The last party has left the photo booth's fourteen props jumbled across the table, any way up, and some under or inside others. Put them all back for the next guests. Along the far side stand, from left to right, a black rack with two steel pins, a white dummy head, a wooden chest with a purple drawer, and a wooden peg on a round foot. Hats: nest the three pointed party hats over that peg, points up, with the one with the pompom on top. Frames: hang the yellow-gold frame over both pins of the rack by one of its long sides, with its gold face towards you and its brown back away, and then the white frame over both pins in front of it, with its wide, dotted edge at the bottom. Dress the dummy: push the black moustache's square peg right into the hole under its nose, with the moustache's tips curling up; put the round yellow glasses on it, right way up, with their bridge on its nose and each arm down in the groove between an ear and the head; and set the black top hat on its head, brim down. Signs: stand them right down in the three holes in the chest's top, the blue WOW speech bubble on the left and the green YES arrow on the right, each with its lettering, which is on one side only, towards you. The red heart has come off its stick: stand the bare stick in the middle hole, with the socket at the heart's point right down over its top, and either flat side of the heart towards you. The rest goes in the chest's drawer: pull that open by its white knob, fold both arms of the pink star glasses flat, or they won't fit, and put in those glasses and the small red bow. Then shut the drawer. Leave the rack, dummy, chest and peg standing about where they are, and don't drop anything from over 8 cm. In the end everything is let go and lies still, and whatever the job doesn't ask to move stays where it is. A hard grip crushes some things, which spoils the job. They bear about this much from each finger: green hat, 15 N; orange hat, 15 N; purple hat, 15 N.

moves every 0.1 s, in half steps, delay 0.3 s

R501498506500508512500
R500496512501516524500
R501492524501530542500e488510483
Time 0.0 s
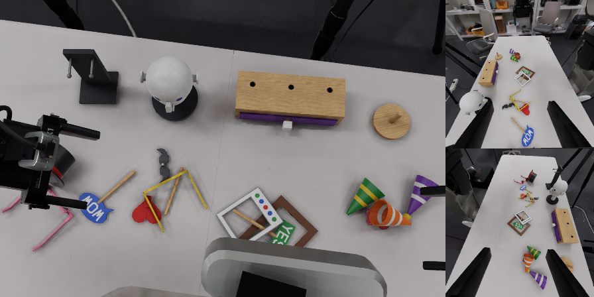C576 R566661261426568505509502600089e606619194 L449660281585551492490502401088e375608228

R504490532501540558500e483518480
R508494531500544564494
R506494533501548568494
R511500537494554565494
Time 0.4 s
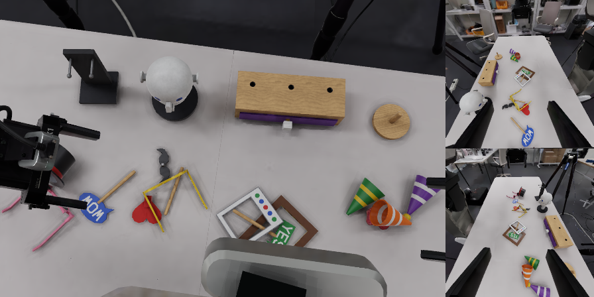C576 R567659266413544521526506596089e603623192 L449660281585551492490502401088e375608228

R519508538485558560500e456530471
R531522534474560552495e464512458
R534536530463560545500
R535542526454558536500
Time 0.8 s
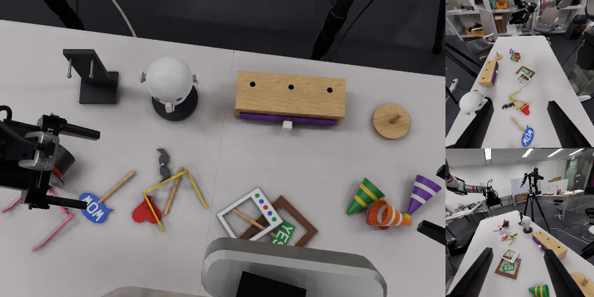C576 R571659275420501561557534575080e592632185 L449660281585551492490502401088e375608228

R537544522449552529500
R538546517448548523500
R536550514446544521500
R529548508446538519494
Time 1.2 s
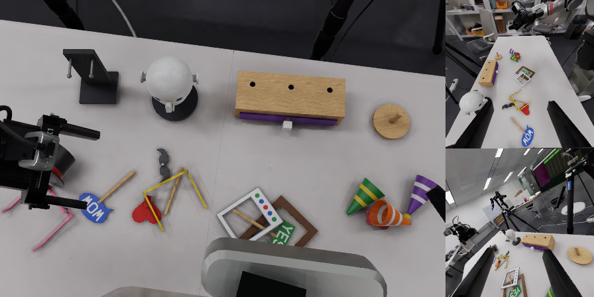C576 R579667281448508585567566534077e588631177 L449660281585551492490502401088e375608228

R525546505450532518494
R518542500456526518500
R514538496460522517500
R509534495464518517500
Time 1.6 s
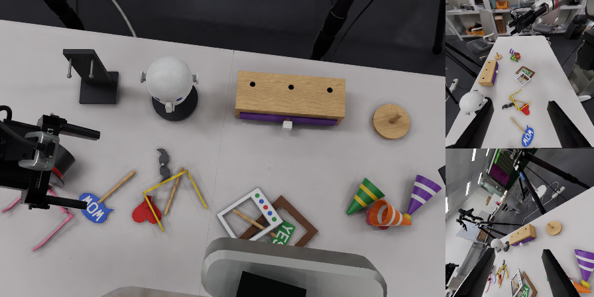C576 R587678284474540588556580480072e596620175 L449660281585551492490502401088e375608228

R508528497470516516500
R507528495468516516500
R507532491464516519500
R506536487461516523495
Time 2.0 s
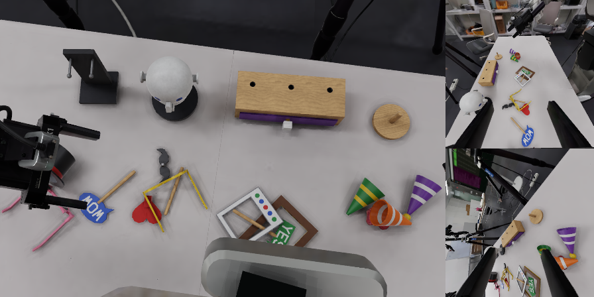C576 R590686283480559578540577451072e609606186 L449660281585551492490502401088e375608228

R508540485455520528495
R506536483457518528500
R506532483461516527500
R501534480461514529500
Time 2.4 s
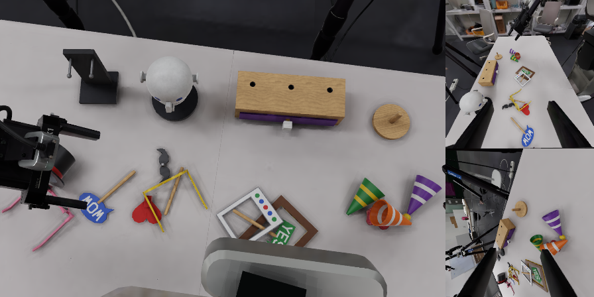C576 R591693280477575562520566427068e616597201 L449660281585551492490502401088e375608228

R503520490476508517500
R502522488470512522500
R497538476456518536494
R497548472448518539494
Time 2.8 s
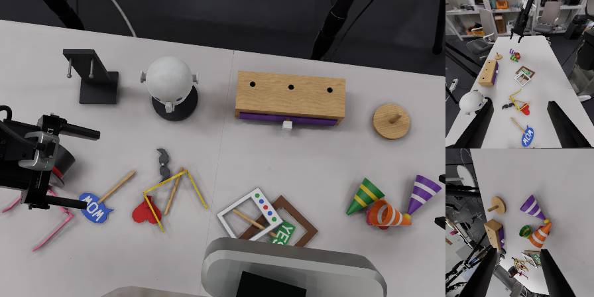C576 R591699276468584545501547412067e617592218 L449660281585551492490502401088e375608228

R493550477454516534500
R492550481461514529500
R483546490478508517500
R478542501495502505500
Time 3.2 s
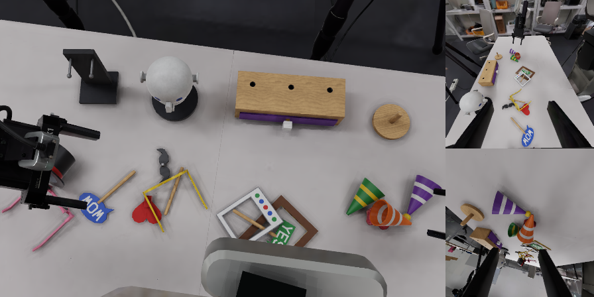C576 R590708270449583521479511403062e613598230 L449660281585551492490502401088e375608228

R484524500e492528497
R494506501
hold
hold
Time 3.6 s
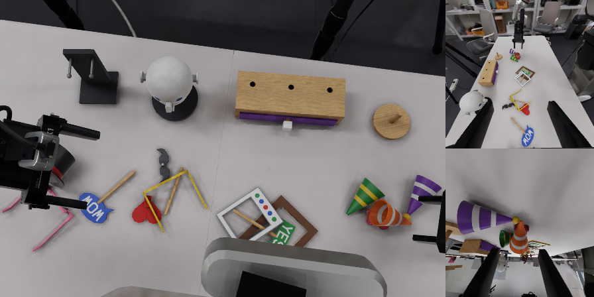C576 R587716269443581515475500403062e609608234 L449660281585551492490502401088e375608228

hold
R494508499
R486516502
R472532505500502500500
R465542508
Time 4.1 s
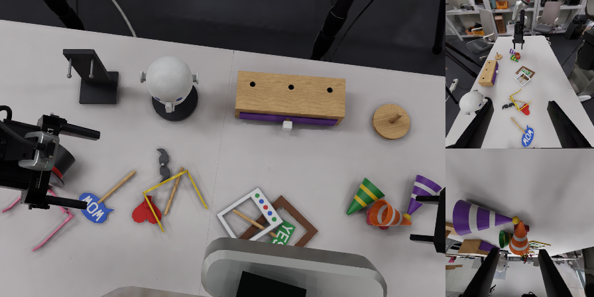C576 R586717270443581515475500403062e608610234 L449660281585551492490502401088e375608228

R468534504498502502495
R480524504500502502495
R492514503500500500495
R492508501500500500495
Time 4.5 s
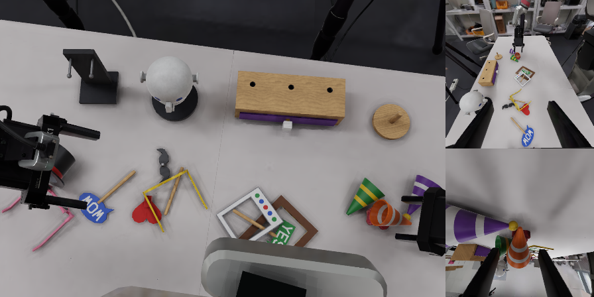C576 R581724271443581515474500404060e606614235 L449660281585551492490502401088e375608228

R496502500500500500495
R496500500500500500495
R498500500500500500495
R500500502500500500495
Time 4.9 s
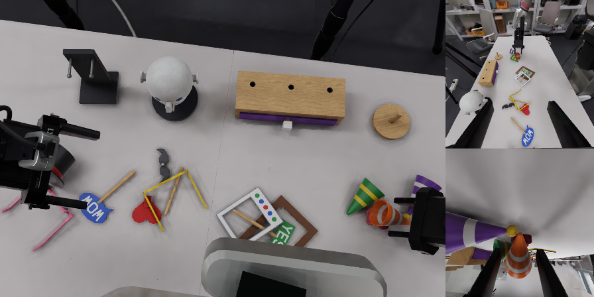C576 R580725271443581516473500404053e604617236 L449660281585551492490502401088e375608228

R500500502500500500495
R500500500500500500495
R498500500500500500495
R498500500500500500495
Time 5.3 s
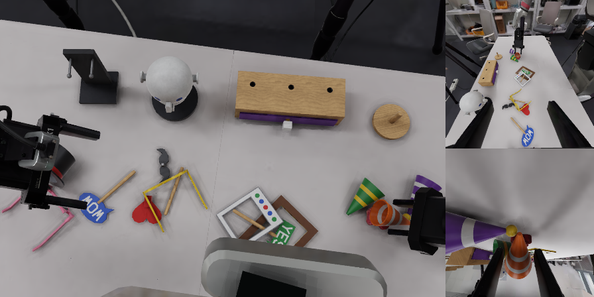C576 R580726271444581516473500404046e604617236 L449660281585551492490502401088e375608228

R500500500500500500495
R500500500500500500495
R500500500500500500495
R500500500500500500495
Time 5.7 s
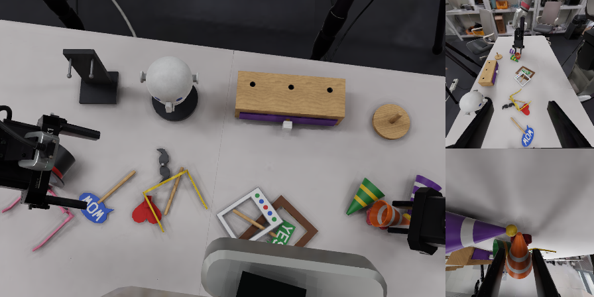C576 R579725271443581516473500404041e604617236 L449660281585551492490502401088e375608228

R500500500500500500508
hold
hold
hold
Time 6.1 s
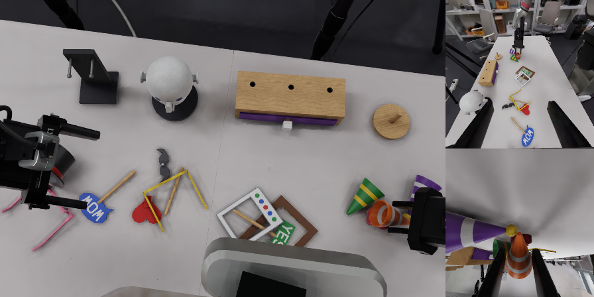C576 R579725271443581516473500404040e604617236 L449660281585551492490502401088e375608228

R500490500
R500480500
R504458501504498500500
R504440501506494497500
R513438508526474485500
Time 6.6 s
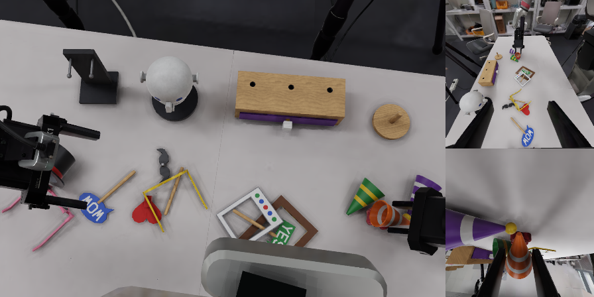C576 R579723271443581516473500404040e606613235 L449660281585551492490502401088e375608228

R518444514547456476500
R518458518555452471500
R520470516555450469500
R517480526554454467500
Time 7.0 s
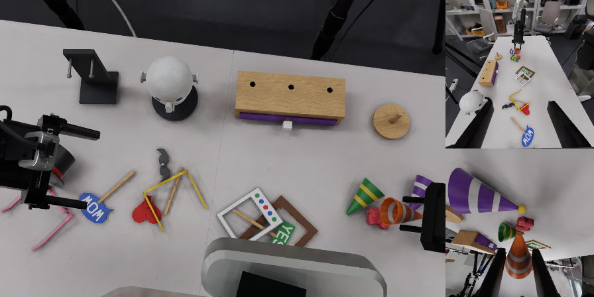C576 R582711273448583522493521403040e612603231 L449660281585551492490502401088e375608228

R517486538556458463500
R510492551553462459500
R510498561553468457500
R503502572553472453500
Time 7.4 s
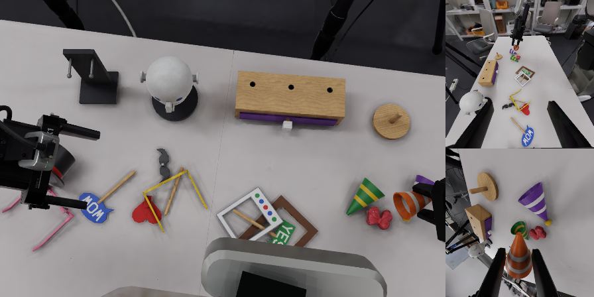C576 R586706279459582541536555425040e615601222 L449660281585551492490502401088e375608228

R504504576552476449500
R498498579549480443500
R502496576547488438500
R493490575542494434500
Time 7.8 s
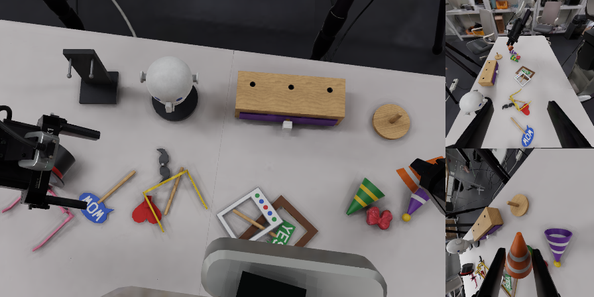C576 R587706295475572564572558462040e612612214 L449660281585551492490502401088e375608228

R493488571538500431500e450568522
R489492574534502437500e438570536
R489498576531502444500
R495510555516500468500
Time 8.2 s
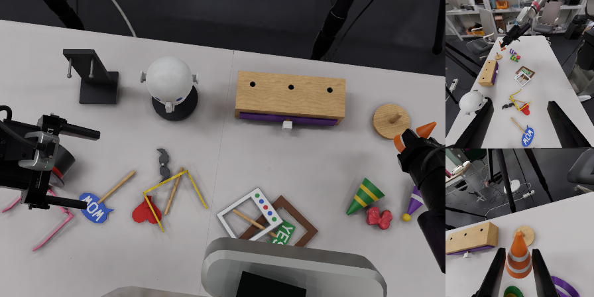C576 R587705310505554584595523480040e602628214 L449660281585551492490502401088e375608228

R499516536503500492500
R504510518
R497502504
hold
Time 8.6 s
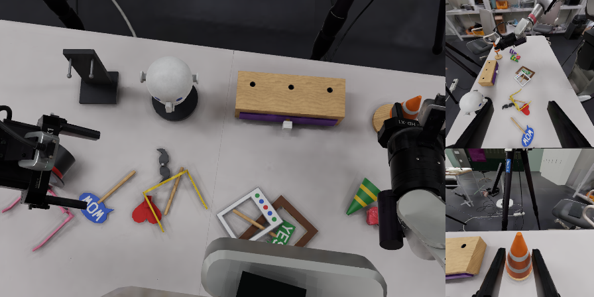C576 R586706322517540590598501481040e592637220 L449660281585551492490502401088e375608228

hold
R500504498
R500508498
R500520498
R498532498
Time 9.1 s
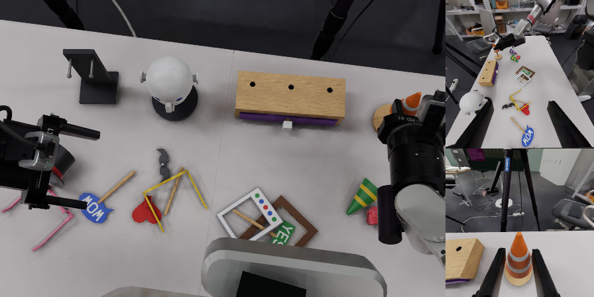C576 R586707323517539590598501481040e591639222 L449660281585551492490502401088e375608228

R498546498
R498556500
R498546500
R498532502
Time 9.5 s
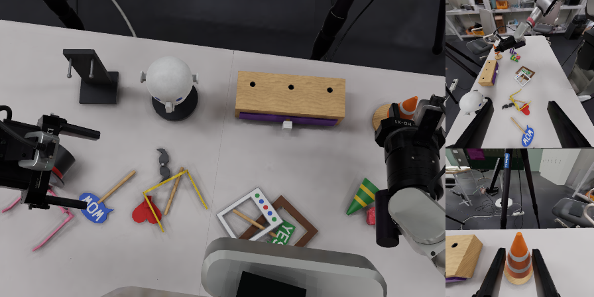C576 R586713322517539590598501480040e587641224 L449660281585551492490502401088e375608228

R500518502
R500510502
hold
hold
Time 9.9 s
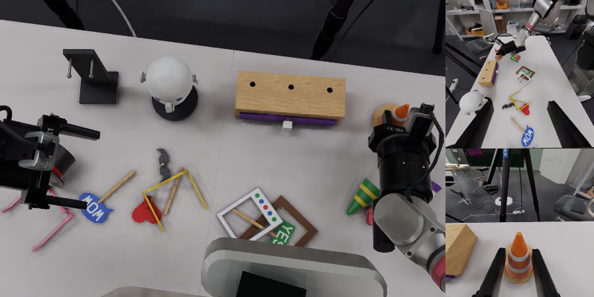C576 R586721322517540590598501481040e580643228 L449660281585551492490502401088e375608228

hold
hold
R498500500500500500520
R500500500500500500520
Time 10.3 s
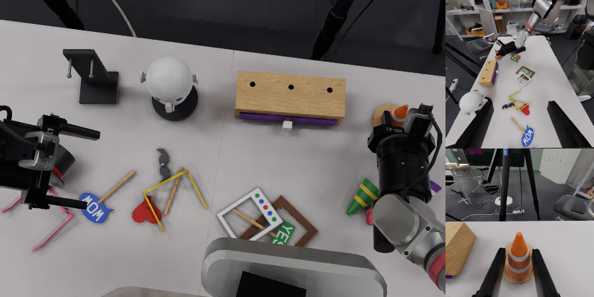C576 R586722322517540590598501481040e579644229 L449660281585551492490502401088e375608228

R500500500500500500511
hold
hold
hold
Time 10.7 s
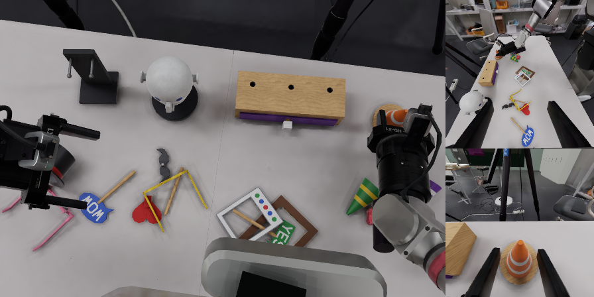C576 R586722322517539590598501481059e579644229 L449660281585551492490502401088e375608228

hold
R499496492
R498494486
R500490468
R496484456
R464484456498500500500
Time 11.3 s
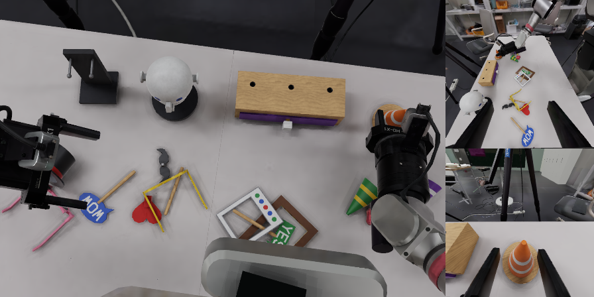C576 R585721321517539590598501481059e581644226 L449660281585551492490502401088e375608228

R433484464496500499500
R402490478492500501495
R386496488490498501495
R376500493489498505495
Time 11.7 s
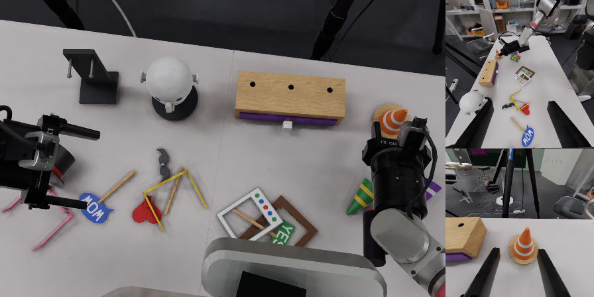C576 R577717314517540590598499482059e583644219 L449660281585551492490502401088e375608228

R376504491483498506495e440528491
R375504485479494507495e445524493
R382504479475492509495
R400516488476490505495
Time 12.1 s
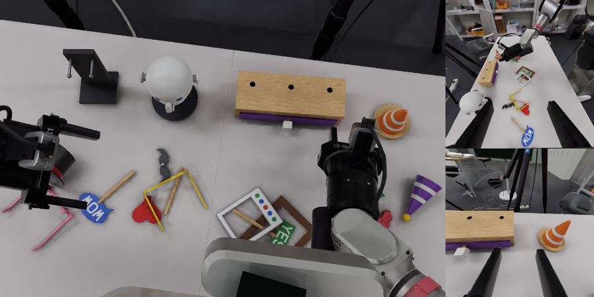C576 R549717311514551585599498485051e574648217 L449660281585551492490502401088e375608228

R410522507481488506495
R456524516490494503495
R491520523498498500495
R503512512500500498495
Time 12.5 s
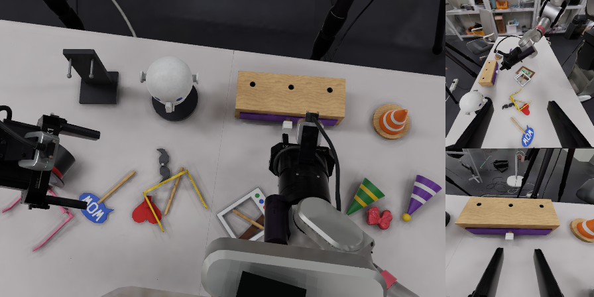C576 R530720310507564577600500491045e567651219 L449660281585551492490502401088e375608228

R501500506500500500495
hold
hold
hold
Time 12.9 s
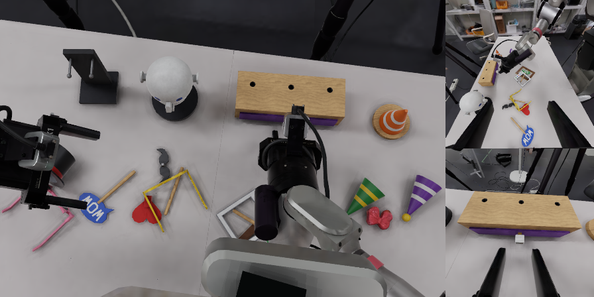C576 R529723312506564576600500492038e564651223 L449660281585551492490502401088e375608228

hold
R503508510
R502514520500502502500
R504522532
R503526538
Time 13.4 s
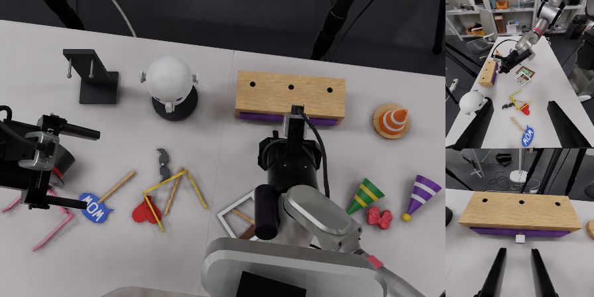C576 R529723313506565576600500493037e562651225 L449660281585551492490502401088e375608228

R503518528
R500510516
R499506508500500500464
R498502502500500500464
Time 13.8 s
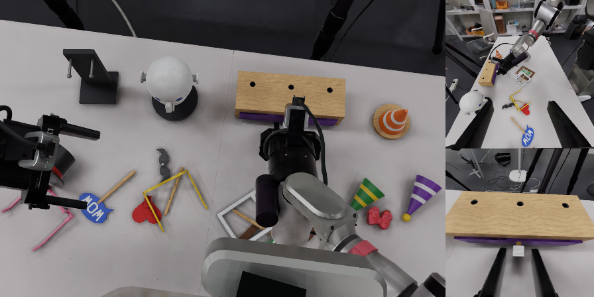C576 R530728319506565576600501492037e559650229 L449660281585551492490502401088e375608228

R498500500500500502479
R500500500500502500483
R500500500500502500483
R500500500500500500483
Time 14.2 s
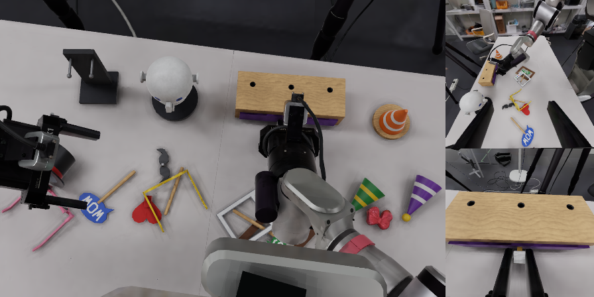C576 R530729320506565576600501492018e557650231 L449660281585551492490502401088e375608228

R499500494
R500500486
R498500470e518502486
R497500458e522502479
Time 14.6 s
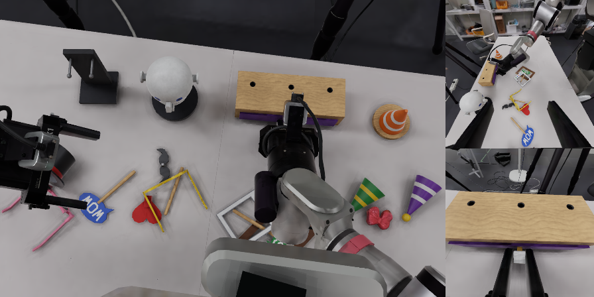C576 R530729320506565576600501492018e558650230 L449660281585551492490502401088e375608228

R496500450
R495502446
R496502450
R496500452
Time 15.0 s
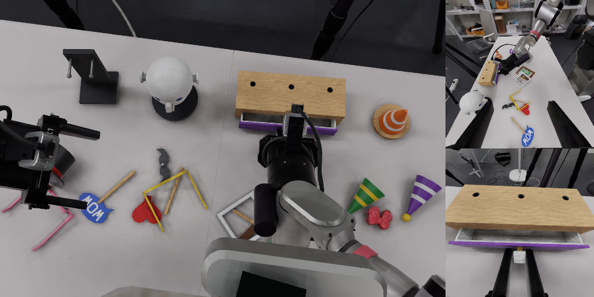C576 R529729312506565576600501492018e561651226 L449660281585551492490502401088e375608228

R497500464
R497502476
R499502488500500500519
R499502494500500500519
